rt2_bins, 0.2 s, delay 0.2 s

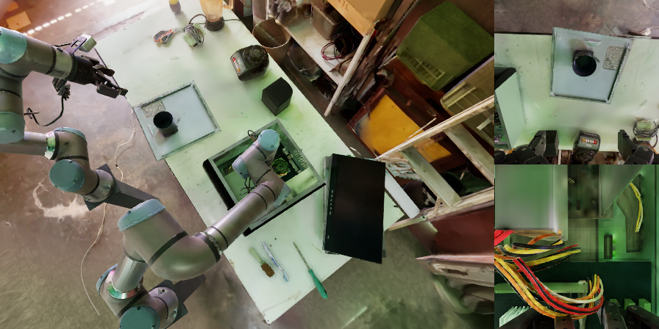R 698 -49 46, 1 0 -100, 5 100 0, 33. L 375 372 440, 49 1 -87, -3 100 -1, 87. Camera 449 -277 1158, 16 23 -96, 83 -56 0

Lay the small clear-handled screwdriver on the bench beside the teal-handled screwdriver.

0 128 128 126 128 128 128 161 128 128 128 128 128 128 1
